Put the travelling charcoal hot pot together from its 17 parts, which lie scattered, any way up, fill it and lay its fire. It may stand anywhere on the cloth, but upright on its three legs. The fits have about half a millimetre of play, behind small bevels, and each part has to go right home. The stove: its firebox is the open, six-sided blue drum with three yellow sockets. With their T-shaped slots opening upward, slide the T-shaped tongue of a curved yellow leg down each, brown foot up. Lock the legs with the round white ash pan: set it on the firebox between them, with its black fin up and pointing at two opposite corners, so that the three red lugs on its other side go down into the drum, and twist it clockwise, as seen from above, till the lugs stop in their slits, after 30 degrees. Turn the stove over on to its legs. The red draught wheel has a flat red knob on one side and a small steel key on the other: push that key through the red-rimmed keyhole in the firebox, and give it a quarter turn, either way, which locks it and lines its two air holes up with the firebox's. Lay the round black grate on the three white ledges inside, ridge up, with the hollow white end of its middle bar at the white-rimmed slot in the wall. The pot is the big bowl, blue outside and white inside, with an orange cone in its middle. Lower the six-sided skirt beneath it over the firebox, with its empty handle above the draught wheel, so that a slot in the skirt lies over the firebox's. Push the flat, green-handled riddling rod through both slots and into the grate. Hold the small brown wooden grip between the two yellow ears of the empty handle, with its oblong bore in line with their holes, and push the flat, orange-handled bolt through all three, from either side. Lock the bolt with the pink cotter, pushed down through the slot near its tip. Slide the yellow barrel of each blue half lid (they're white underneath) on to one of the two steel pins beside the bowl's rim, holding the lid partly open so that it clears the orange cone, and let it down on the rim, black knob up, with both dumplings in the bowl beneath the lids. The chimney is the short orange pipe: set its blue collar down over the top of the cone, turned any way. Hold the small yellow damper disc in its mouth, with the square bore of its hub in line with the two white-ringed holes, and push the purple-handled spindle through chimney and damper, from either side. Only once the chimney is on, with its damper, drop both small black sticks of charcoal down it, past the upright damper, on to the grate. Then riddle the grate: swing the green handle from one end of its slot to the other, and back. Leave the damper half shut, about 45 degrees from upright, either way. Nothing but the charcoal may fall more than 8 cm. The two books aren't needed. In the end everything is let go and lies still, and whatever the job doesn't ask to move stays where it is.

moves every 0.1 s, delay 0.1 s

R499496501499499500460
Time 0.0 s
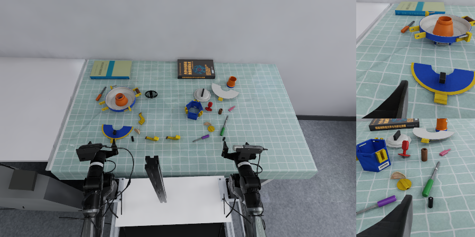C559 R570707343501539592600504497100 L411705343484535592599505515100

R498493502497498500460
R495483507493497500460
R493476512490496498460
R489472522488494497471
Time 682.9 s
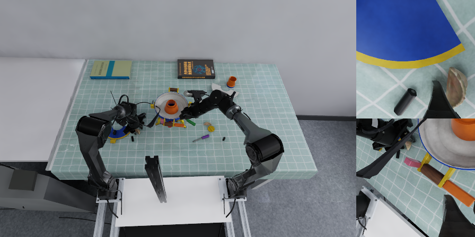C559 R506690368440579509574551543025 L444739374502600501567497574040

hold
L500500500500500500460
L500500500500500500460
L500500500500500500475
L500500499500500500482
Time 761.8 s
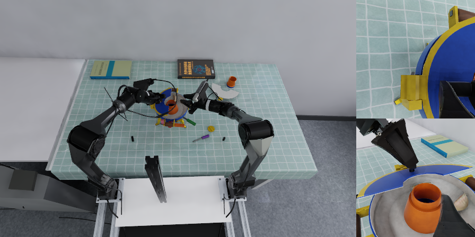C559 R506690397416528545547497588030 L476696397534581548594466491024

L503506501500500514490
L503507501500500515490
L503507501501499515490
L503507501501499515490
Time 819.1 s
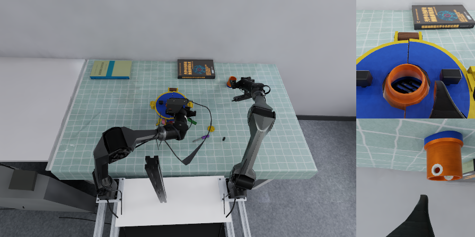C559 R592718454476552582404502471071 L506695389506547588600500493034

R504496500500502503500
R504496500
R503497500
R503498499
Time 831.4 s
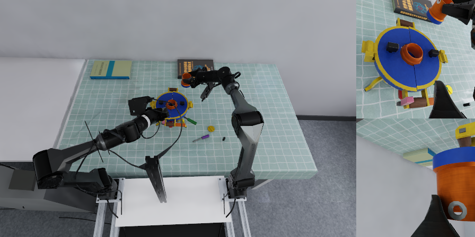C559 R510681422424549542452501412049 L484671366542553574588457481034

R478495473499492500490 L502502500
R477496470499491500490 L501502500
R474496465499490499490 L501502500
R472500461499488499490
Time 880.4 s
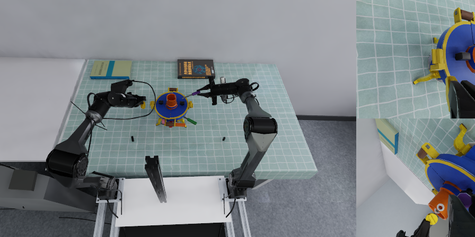C559 R526688404418550526521570431015 L457684385540577551591460489003

R493508503 L500495500
R493507503 L501495501
R491505502 L501496501
R490504502 L501496501
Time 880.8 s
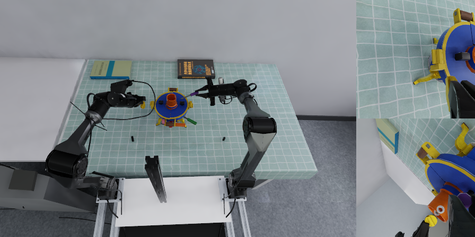C559 R524689404418550527521570432015 L457683385540576551591460489003

R491504502 L501496501
R493503502 L501496501
R496502502 L501496501
R497502503 L501496500
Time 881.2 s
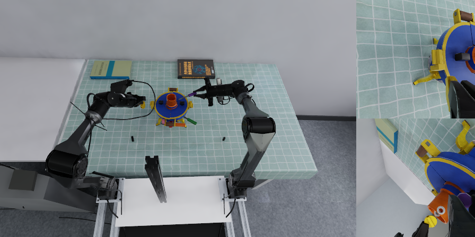C559 R522689404417550526521570432015 L457683385540576552591460489003

R498501503 L501497500
R498501503
R498501503
R498501503
R498501503
R498501503
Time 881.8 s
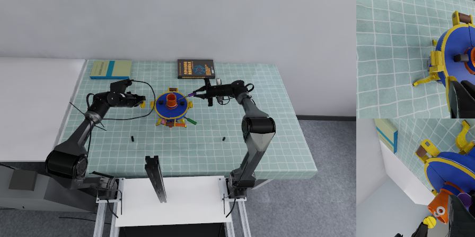C559 R521690404418550526521570432015 L457682385540575552591460489003

R499501502
hold
hold
hold
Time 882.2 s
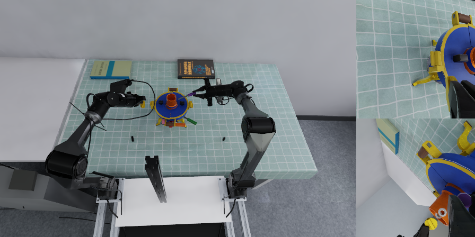C559 R521690404418550528520571432015 L457682386540575552591460489003

hold
L502499501501502501498
L505497503501504501498
L511493506502509503498
L517489509504514504498
L523490510504519506498
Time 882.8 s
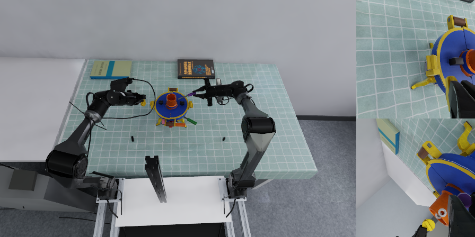C559 R521690404418550528520571432015 L458680387541574554591461484003

L527492509503522507498
L529492508504523507498
L529493507504524507498
L529493506505524506498
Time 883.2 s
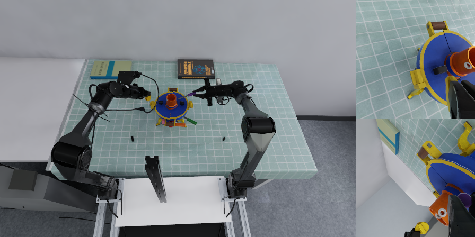C559 R521690404418550528520571432015 L466674391548573549587468463003

L529494505505524506498
L529495504505524506498
L529495503506523506498
L528496502506523505498
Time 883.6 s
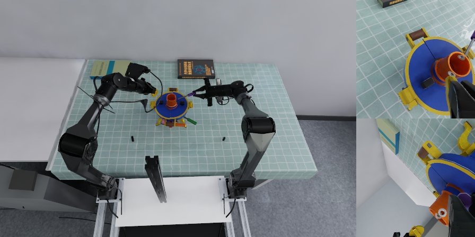C559 R521690404418550528520571432015 L474670394555572543577476440003

L527496501506523505498
L527496500507524505498
L527497499507524505498
L527501498507524504498
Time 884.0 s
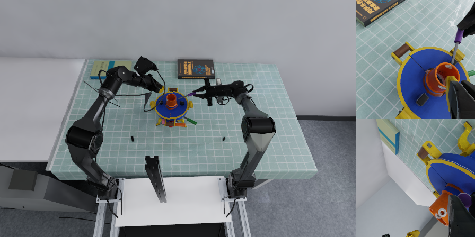C559 R521690404418550528520571432015 L482667396561570536561486422003

L526505497507524504498
L525514497507522503498
L522520497507520503498
L517519497504514502498
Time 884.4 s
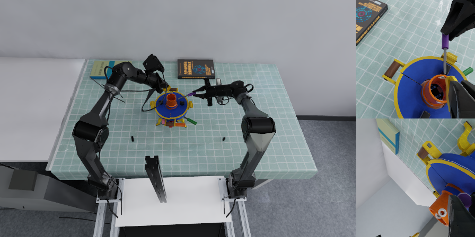C559 R521690404418550528520571432015 L489667396567569528542496409003

L512519498502510501498
L509520499501506501498
L508520499500505501498
L507519499500505501498
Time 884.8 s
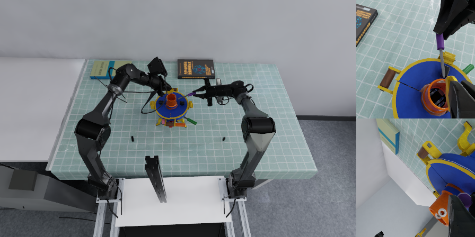C559 R521690404418550528520571432014 L492671396569568524533500406003

L506518499499504500498
L505517499
L504517499
L503515499
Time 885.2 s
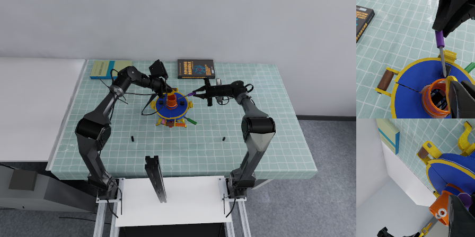C559 R521690404418550528520571432014 L493675396570568523531501405003

L503514499
L503511499
L503509499
L503508499
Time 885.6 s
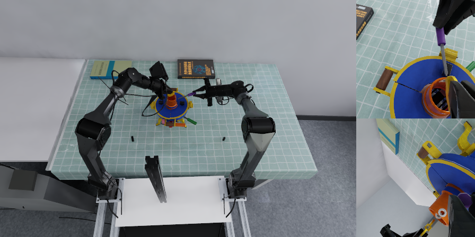C559 R521690404418550528520571432014 L493677396570568523530501405003

L503508499
L502507499
L502505498
L502503498
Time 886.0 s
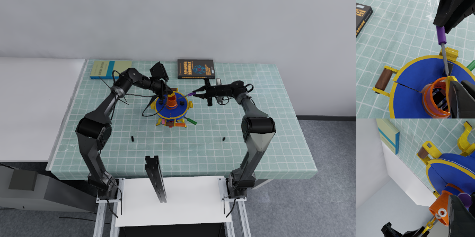C559 R521690404418550528520571432014 L493678396570568522530500405003

L502503498
L502503498
L502502498
L502502498
L502502498
L502502498
L502502498
L502502498
L501502499
L500502499
hold
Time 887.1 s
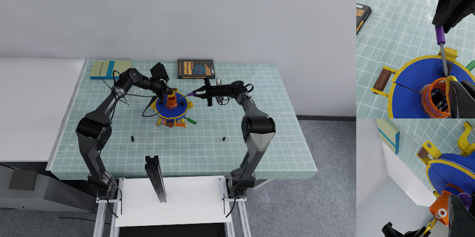C559 R521690404418550528520571432014 L494678396570568522530500404003

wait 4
L500501500
L500502500
L500503500
L500504500
L500504501
L500504502
L501504502
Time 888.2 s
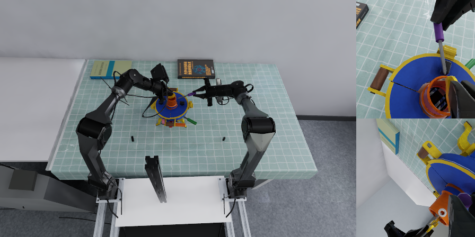C559 R521690404418550528520571432014 L494680395570569520529499404003

L500503502
L500503502
L501502502
L501501502
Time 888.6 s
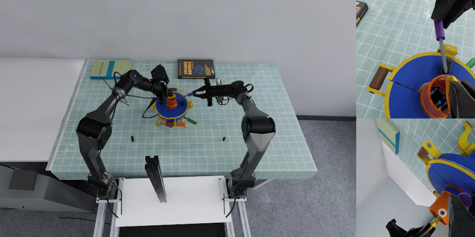C559 R521690404418550528520571432014 L494681395570569520529499404003

L500500502
hold
hold
hold
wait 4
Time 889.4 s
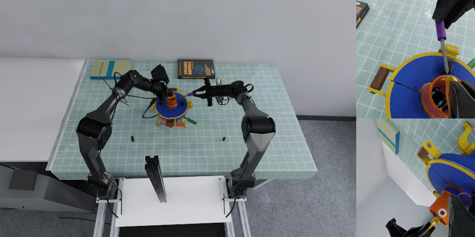C559 R521690404418550528520571432014 L494681396570569521529500404003

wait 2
L501501500
hold
L500502500
L500502500
L500503500
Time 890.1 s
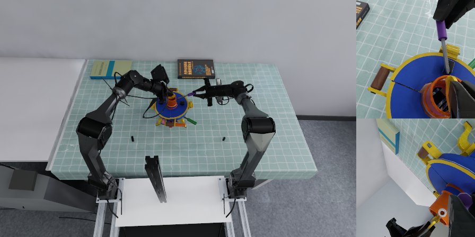C559 R521690404418550528520571432014 L494682396570568521529500404003

L500503500
L499503501
L499503500
L499503500
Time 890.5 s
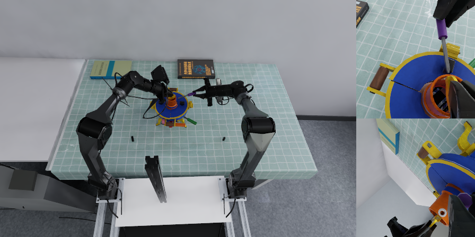C559 R521690404418550528520571432014 L494682396570568521529500404003

L499502501
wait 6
L500500500
hold
L500502500
L500504500
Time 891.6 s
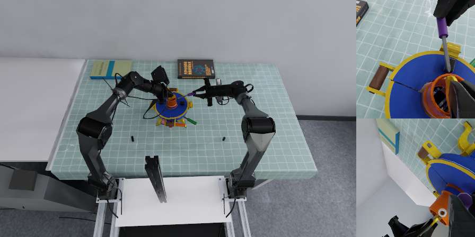C559 R521690404418550528520571432014 L494683396570568521529500404003

L500504500
L500504500
L500503500
L500503500
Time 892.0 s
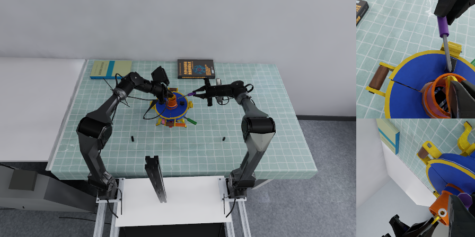C559 R521690404418550528520571432014 L494684396570568521529500404003

L500502499
L500502499
hold
hold
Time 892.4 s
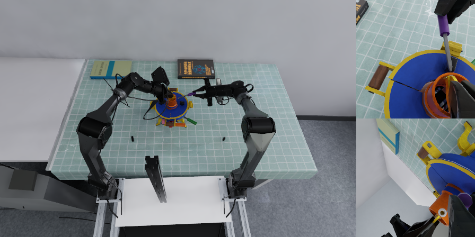C559 R521690404418550528520571432014 L494685396570568521529500404003

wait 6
L500500500500499501509
L500502500
hold
hold
hold
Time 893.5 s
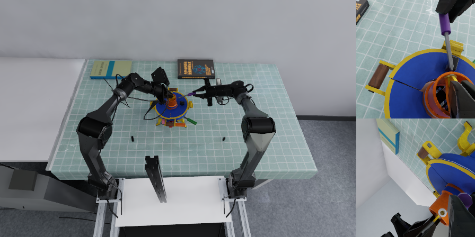C559 R521690404418550528520571432014 L494685396570569522530500405003

hold
hold
hold
hold
hold
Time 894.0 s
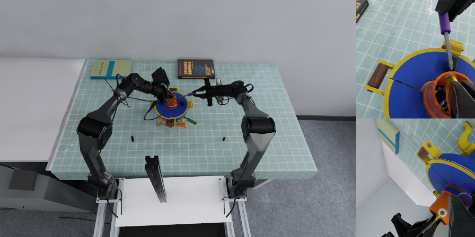C559 R521690404418550528520571432014 L494686396569569521530500405003

hold
L500498499
L500498499500500501500
L500498499
L500498499
L500497499
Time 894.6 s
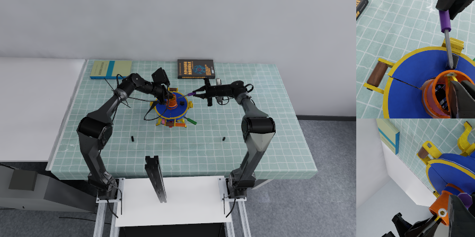C559 R521690404418550528520571432014 L494686396568570521530500405003

L500496499
L500496499
L500496500
L500496499
L500496499
L500496500
L500496500
L500496499
L500496499
L500496499
L500496500
L500496499
L500497499
L500497500
L500497500
L500497499
L500496500
L500495500
L500495500
L500496500
L500496500
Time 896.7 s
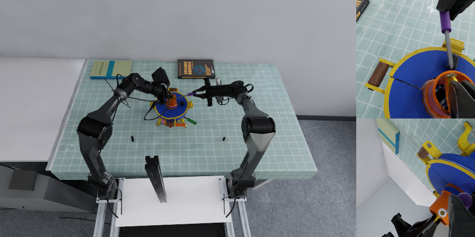C559 R521690404418550528520571432014 L494686396568570522530500405003

L500497499
L499497499
L499498499
L499498499
L499498499
L500498499
L500498500
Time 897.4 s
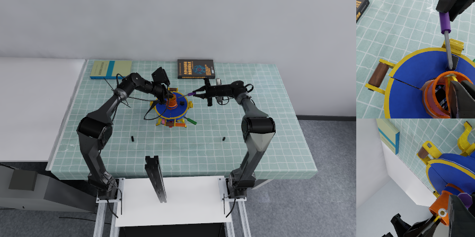C559 R521690404418550528520571432014 L494685396568570522530500405003

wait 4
R499500500
R498499500500501501490
R497499500500502502490
R497498500500502502490
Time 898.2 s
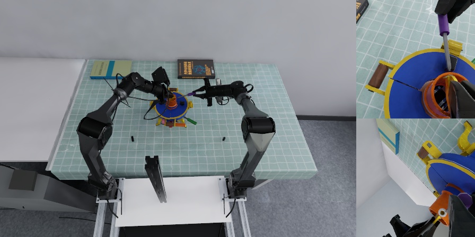C559 R521690404418549528519571432014 L494685396568570521530500405003

R498497500
R499496500
R499496500
R499497500
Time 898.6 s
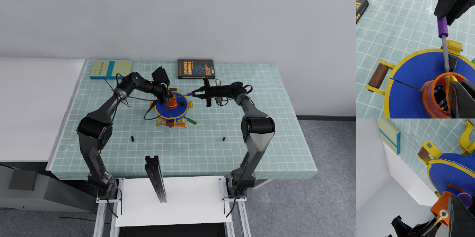C559 R520690404417548529517570431014 L494685396568570521530500404003

R500498500
R500498500
R500498500
R500498500
R500498500
R500498500
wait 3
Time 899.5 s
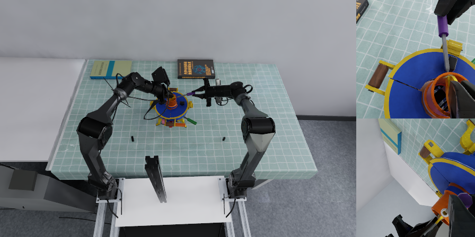C559 R520690404417548529517571432014 L494685396568570521530500404003

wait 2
R500500500500500501507
R499500499
R498500499
R498500499
R497500499
